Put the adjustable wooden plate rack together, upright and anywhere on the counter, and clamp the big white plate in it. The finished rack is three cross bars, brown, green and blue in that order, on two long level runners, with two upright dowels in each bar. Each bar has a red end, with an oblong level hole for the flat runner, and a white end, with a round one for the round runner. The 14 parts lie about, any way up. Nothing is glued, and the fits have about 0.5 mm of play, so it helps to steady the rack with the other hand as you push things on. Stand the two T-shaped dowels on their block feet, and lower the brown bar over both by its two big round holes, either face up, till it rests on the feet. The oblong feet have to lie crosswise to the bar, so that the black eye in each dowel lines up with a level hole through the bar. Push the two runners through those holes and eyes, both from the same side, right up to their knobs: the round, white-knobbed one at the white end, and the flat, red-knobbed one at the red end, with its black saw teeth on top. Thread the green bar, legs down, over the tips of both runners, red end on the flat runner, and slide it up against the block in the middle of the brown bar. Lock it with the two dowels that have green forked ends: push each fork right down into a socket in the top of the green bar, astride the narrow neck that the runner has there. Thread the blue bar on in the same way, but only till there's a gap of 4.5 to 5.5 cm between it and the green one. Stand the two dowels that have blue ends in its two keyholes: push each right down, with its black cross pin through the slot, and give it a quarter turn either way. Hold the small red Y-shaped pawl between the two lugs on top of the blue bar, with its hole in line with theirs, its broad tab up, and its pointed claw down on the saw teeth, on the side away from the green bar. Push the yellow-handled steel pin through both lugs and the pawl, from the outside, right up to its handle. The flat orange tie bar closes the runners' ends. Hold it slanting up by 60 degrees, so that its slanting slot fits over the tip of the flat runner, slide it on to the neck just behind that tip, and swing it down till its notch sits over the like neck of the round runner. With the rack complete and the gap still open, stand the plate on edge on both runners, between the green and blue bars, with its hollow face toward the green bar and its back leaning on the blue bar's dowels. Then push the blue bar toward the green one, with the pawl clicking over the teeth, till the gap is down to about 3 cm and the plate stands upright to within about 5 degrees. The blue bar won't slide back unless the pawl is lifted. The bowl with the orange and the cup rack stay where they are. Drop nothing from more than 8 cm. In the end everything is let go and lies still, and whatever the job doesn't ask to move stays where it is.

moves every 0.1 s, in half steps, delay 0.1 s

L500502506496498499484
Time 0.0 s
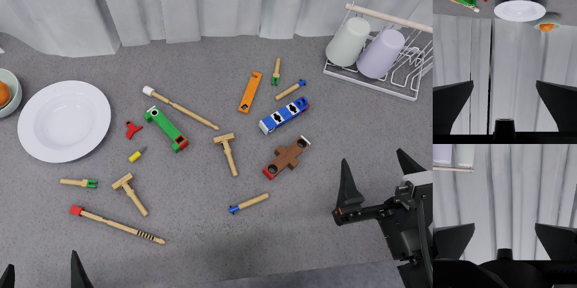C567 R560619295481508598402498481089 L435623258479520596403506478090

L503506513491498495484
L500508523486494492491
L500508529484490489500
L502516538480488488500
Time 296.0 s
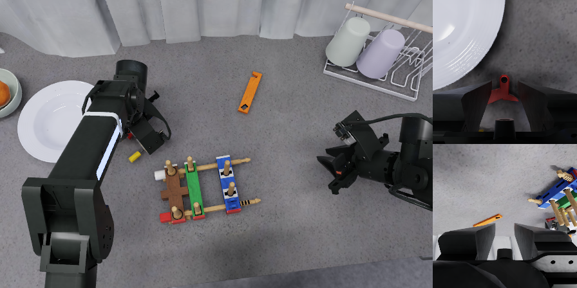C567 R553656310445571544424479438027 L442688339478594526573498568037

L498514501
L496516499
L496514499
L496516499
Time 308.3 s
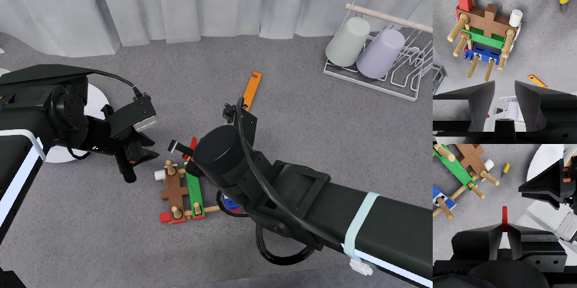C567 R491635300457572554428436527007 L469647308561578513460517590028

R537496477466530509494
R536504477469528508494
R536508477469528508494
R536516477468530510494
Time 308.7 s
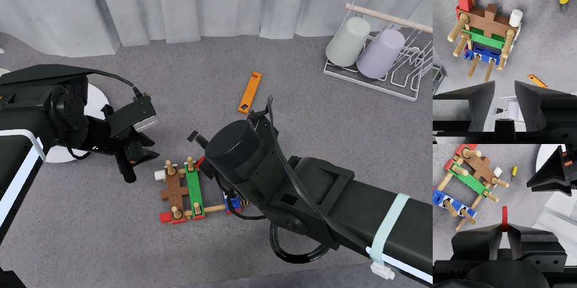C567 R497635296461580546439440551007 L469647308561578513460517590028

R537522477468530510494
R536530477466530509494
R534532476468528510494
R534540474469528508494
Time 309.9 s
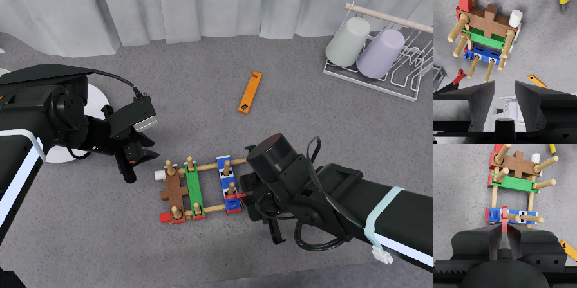C567 R511658286464591521478470593007 L469647308561578512460517590028

R508518500495508503494
R506518500496506501494
R506516500496504501494
R508516500496504501494
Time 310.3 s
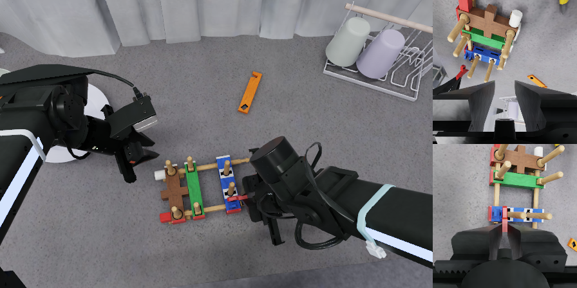C567 R512662286463591520481471594007 L469647308561578512460517590028

R509516498
R507516498498506499494
R506516500496506499494
R506512500
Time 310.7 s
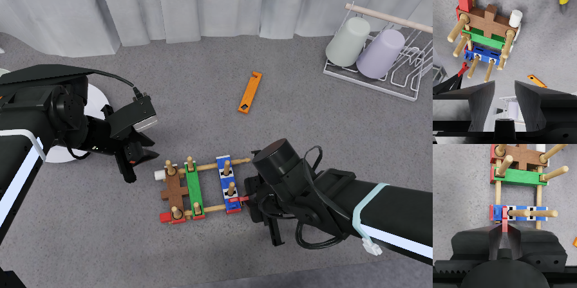C567 R512665286463591520484473595007 L469647308561578512460517590028

R506506500
R502502499
R505502497
R505502497
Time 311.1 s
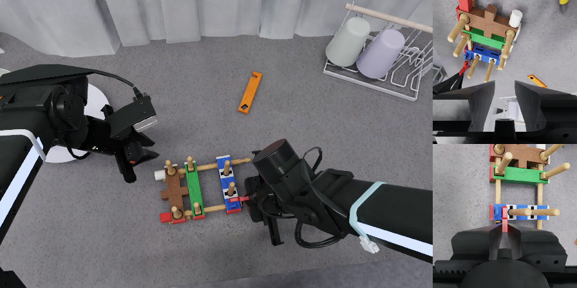C567 R513665286463591520485473595007 L469647308561578512460517590028

R503502497
R503502497
R503500497
R502500499
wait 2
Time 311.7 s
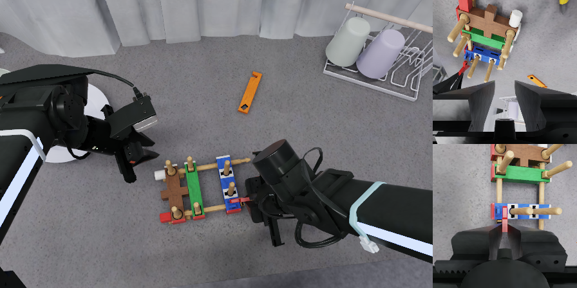C567 R513665286464591519485474595007 L469647308561578512460517590028

hold
R500504500
R502508501501500496494
R499512502
R499514502
R497508503
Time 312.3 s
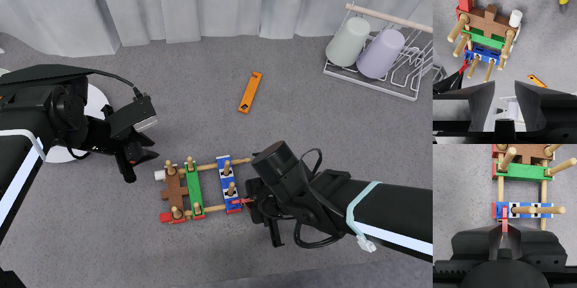C567 R513667286466592519484474595007 L469647308561578512460517590028

R498502501
R501502498
R502502494
R500502492500500500494
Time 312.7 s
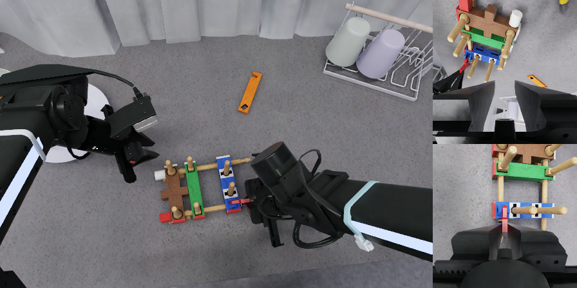C567 R513668285466592519484474595007 L469647308561578512460517590028

R500500492498500499494
R500504494490500499494
R499506496482498497494
R499508498476498497494
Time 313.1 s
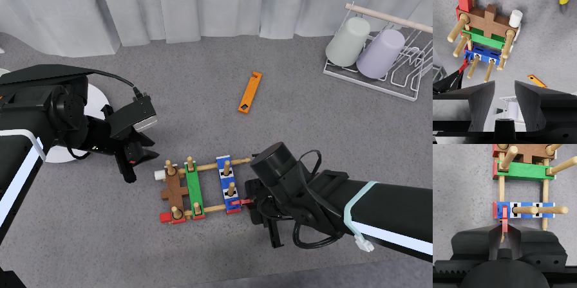C567 R513668286466593516485478596007 L469647308561578512460517590028

R501510498474498495494
R501510496476498496494
R503510497476498496494
R502510499482498497494
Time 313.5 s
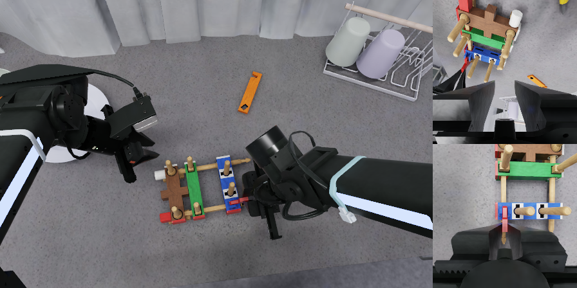C567 R513669287468595502485492599007 L469647308561578512460517590028

R502510499484498498494
R500508500490498497494
R499506502
R500504500
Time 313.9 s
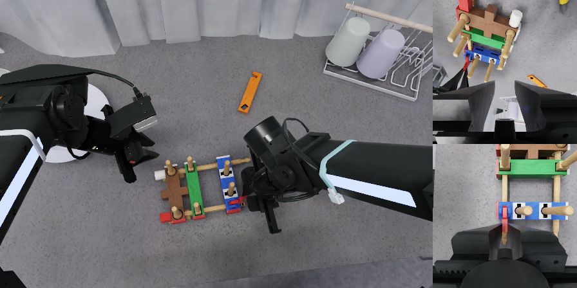C567 R513670287470595496484499599007 L469647308561578512460517590028

hold
hold
hold
hold
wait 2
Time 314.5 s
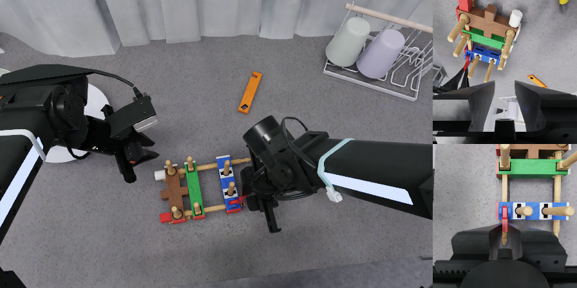C567 R513670287470595496484499599007 L469647308561578512460517590028

hold
L491510504502494501508
L484522506504490499508
L470536510509484498505
L463542515513480497500
L458548517518476497500
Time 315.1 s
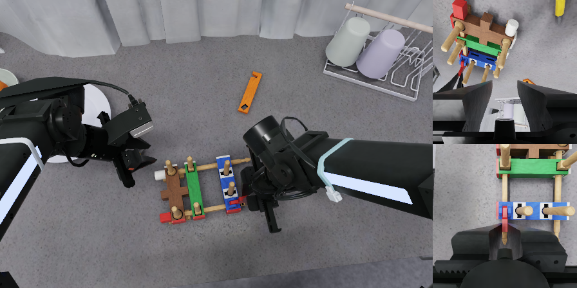C567 R513670287470595496484499599007 L465655308560578519453515587035

L457550521520474495500
L472528519516482496500
L470528519516482496500
L467540516516478496500
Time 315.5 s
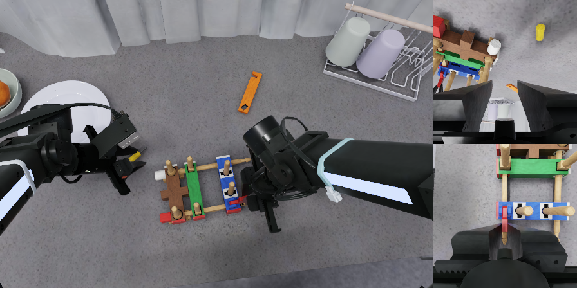C567 R513670287470595496484499599007 L459663310557575534442507581035

L455552514516474496500
L458546517516476496500
L469534516514482495500
L475526514513486497500
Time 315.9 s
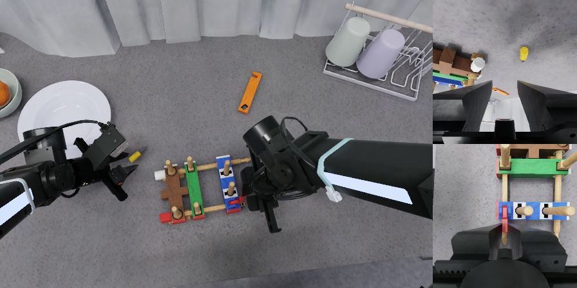C567 R513670287470595496484499599007 L451672312552571547431503573035

L481522509511488497500
L483518508509488496500
L484514506507490498500
L488510505505492497500
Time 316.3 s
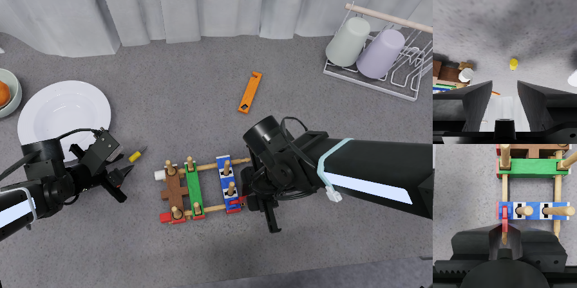C567 R513670287470595496484499599007 L448676313550568554427500568035

L489510503505494497500
L489510503504494499500
L489510503504494499500
L489510503505494497500
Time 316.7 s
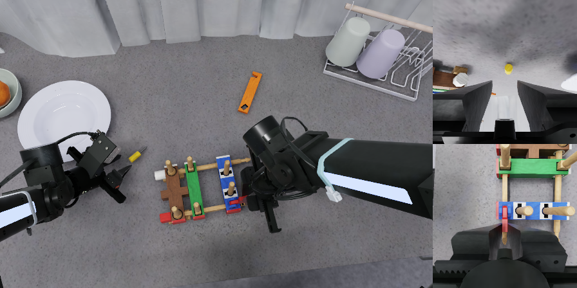C567 R513670287470595496484499599007 L446678313548566557425498566035

L491508502502494499500
L494504500
hold
hold
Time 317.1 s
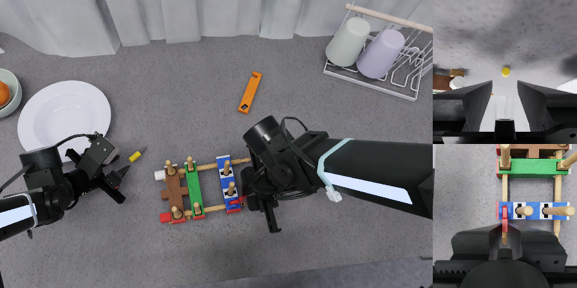C567 R513670287470595496484499599007 L445679314547566558423498564035

hold
L499502502
L501506504
L504508507502500499500
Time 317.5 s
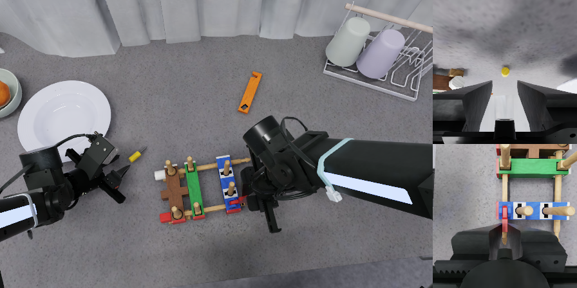C567 R513670287470595496484499599007 L445680314547566559423498564035

L506508510
L507506512
L507506512
L509506513
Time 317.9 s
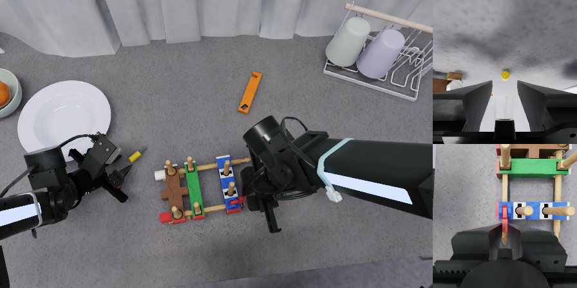C567 R513670287470595496484499599007 L446682315548565559423498564035

L507506512
L507506512
L507508512
L507506512
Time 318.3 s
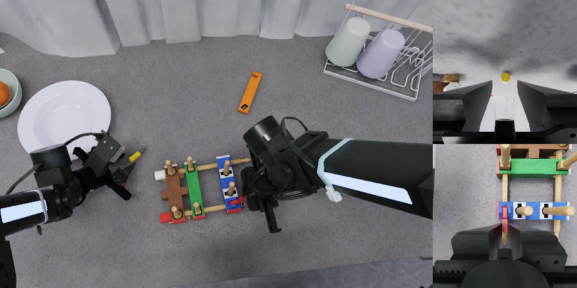C567 R513670287470595496484499599007 L448683317548565559423499564035

L507506512
L506506514
L507506512
L508506510
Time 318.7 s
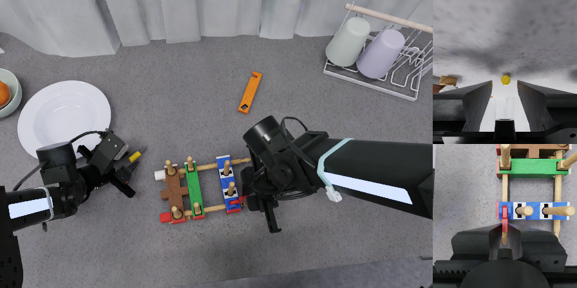C567 R513670287470595496484499599007 L449685318548565559423499564035

L504506509
L502506507
L500506506
L501506504
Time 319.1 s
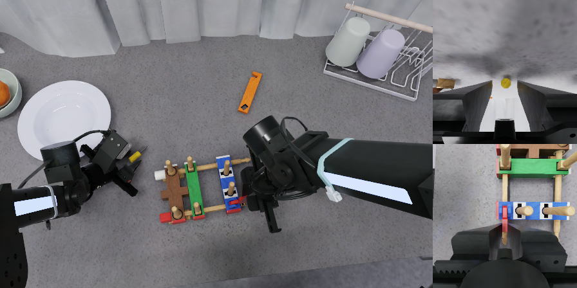C567 R513670287470595496484499599007 L450686319548565559423499564035

L499506504
L499506504
L499506504
L499508502
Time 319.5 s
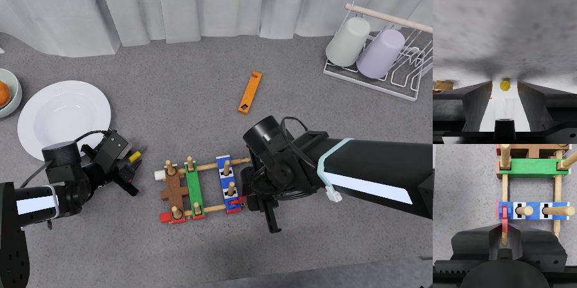C567 R513670287470595496484499599007 L450687320548564560423498564035

L498510499
L499512498
L499514498
L497514497
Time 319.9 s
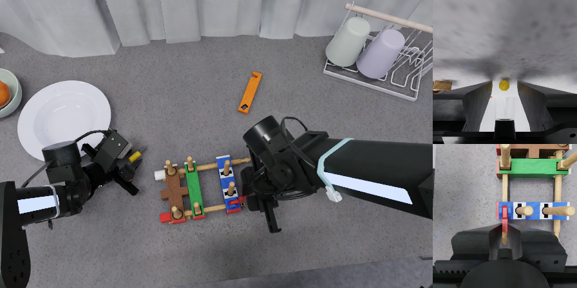C567 R513670287470595496484499599007 L450687320549563560424498565035

L497514495
L500500500500500500500
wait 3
L499502498
L497500495498500501500
L497498495496500501500
L496498493495498503500
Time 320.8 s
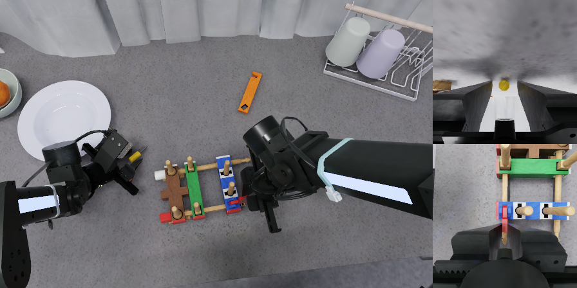C567 R513670287470595496484499599007 L450687320549563560424498565035

L495498495
L497498497
L498498499500500500464
L498498499500500500464
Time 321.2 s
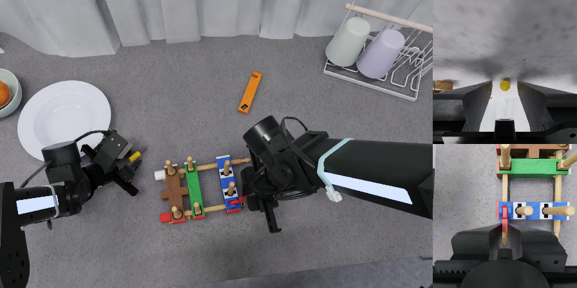C567 R513670287470595496484499599007 L450687320548564559423498564022

L500498500500500500478
L500498500500502500488
L500498500500502500488
L500498500500500500488
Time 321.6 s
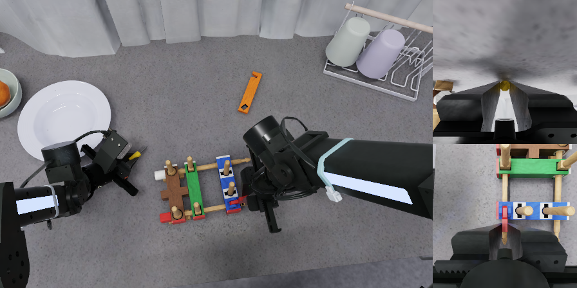C567 R513670287470595496484499599007 L450687319548564559423499564012

hold
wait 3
L500484500
L500470500
L508450500502498499490
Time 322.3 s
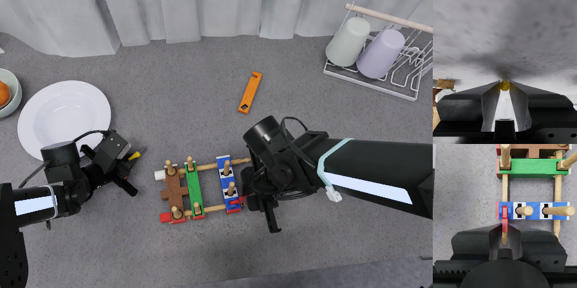C567 R513670287470595496484499599007 L450684319548565559423499564012

L516438496503496497490
L534426491507492491490
L545420488510490486490
L559418483515486483490
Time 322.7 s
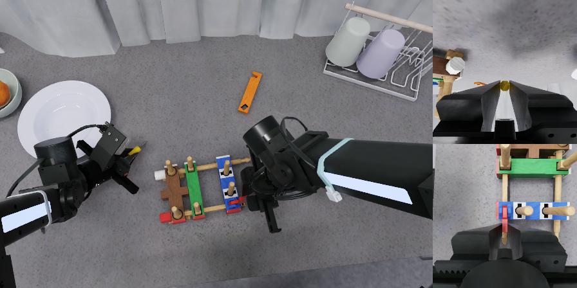C567 R513670287470595496484499599007 L455671317548561563421499561012

L566416479518482480490
L565432476514482479490
L558446477510484480490
L550460477507486481490
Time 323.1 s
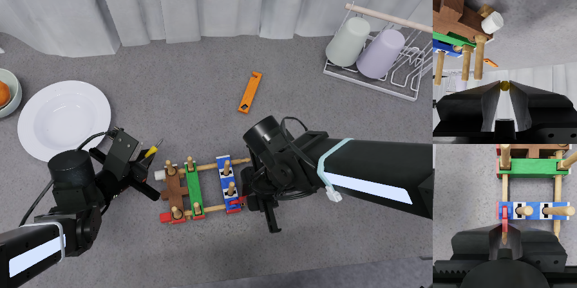C567 R513670287470595496484499599007 L467659311548550572416504554012

L552468471505488483490
L555476465503488482490
L556480464501488482490
L556482464499486481490
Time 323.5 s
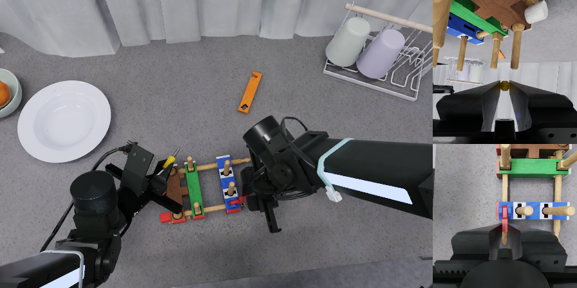C567 R513670287470595496484499599007 L478655303549546574414513549012

L556484464499484481490
L554486463499484481490
L550494460497482481490
L549498458495480480490
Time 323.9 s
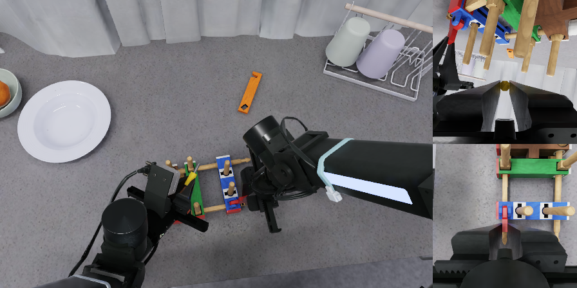C567 R513670287470595496484499599007 L489655294547543577412523541012

L544500460495480482490
L534512460492480485490
L527524454487478488490
L524530453486478490490
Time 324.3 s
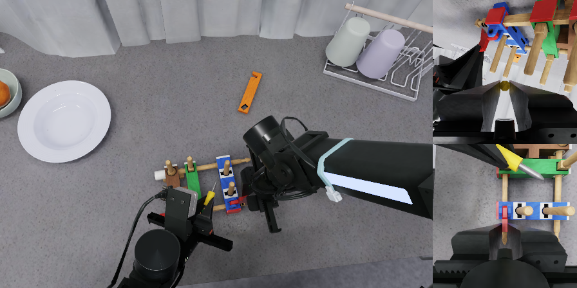C567 R513670287470595496484499599007 L497658285543546578410532530012

L519536455487476494490
L514544458486474498490
L508538465488478499490
L503540474491472502490
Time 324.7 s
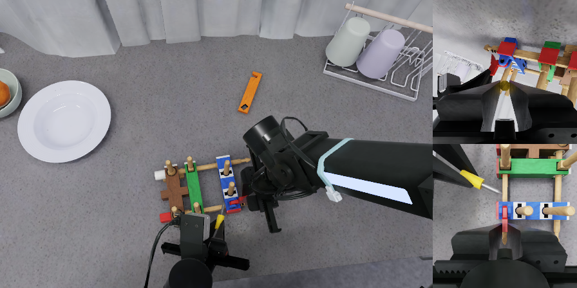C567 R513670287470595496484499599007 L501666276534553578408535516013

L504546478493464504490
L508540488498458501490
L506530500504456499490
L512518510509462498490
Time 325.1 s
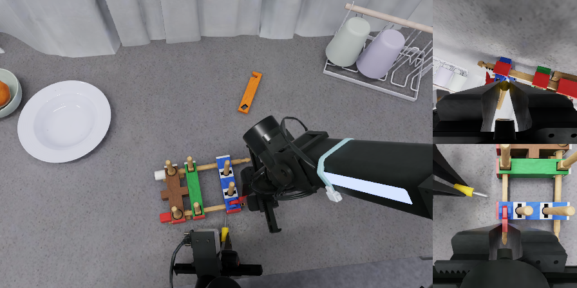C567 R513670287470595496484499599007 L503674273516555582406533496013

L516510511509470498490
L514504508509476496490
L505504505507484498490
L501502504504490499490
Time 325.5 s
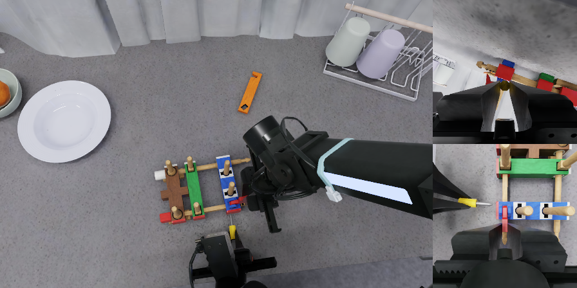C567 R513670287470595496484499599007 L507676275506551586408535485013

L505500504504492499490
L510500503506492500490
L510502503506494500490
L507502504506494500490
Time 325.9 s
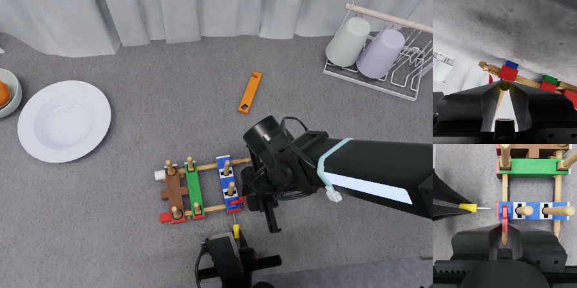C567 R513670287470595496484499599007 L509676275504549587408536484013

L505500504504494499490
L501498502504494499490
L496498501
L494500500
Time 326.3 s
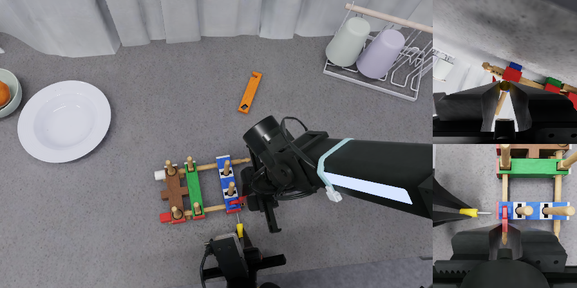C567 R513670287470595496484499599007 L511676276503547588409537483013

L494498500
L494500500
L496500501
hold
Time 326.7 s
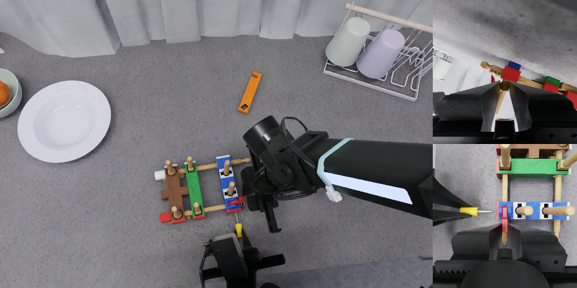C567 R513670287470595496484499599007 L510676276502547588409537482013

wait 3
L498498506
L495496511
L497498510
L503498505
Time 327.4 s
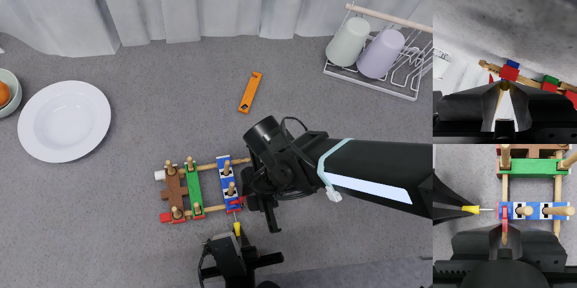C567 R513670287470595496484499599007 L509676277500546589409537481013

L506498502
L506498502
L506498502
L506498502
L504498501
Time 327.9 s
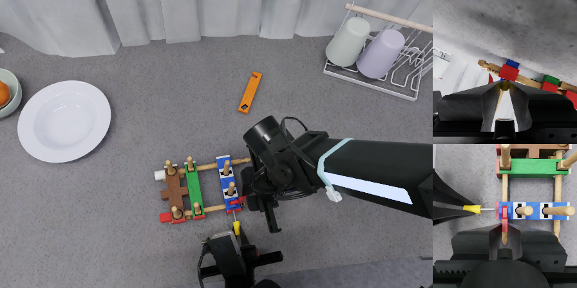C567 R513670287470595496484499599007 L509676277501547588409537481013

hold
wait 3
L499500502
L498500506
L497500510
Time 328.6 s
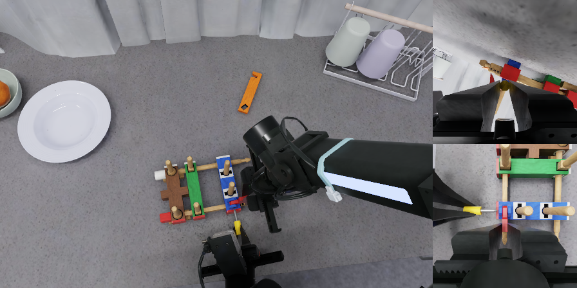C567 R513670287470595496484499599007 L509675277501547588409537482013

L496500513
L498500514
L498500514
L498500516
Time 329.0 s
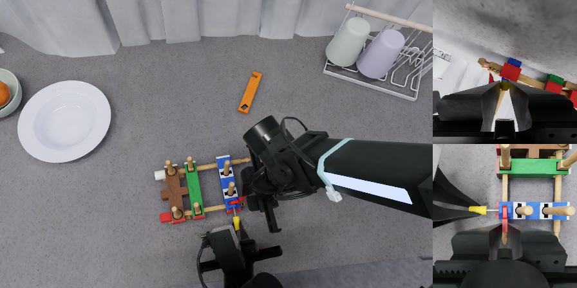C567 R513670287470595496484499599007 L509675280502547588409538482013

L496500515
L498502516
L498502516
L496502515
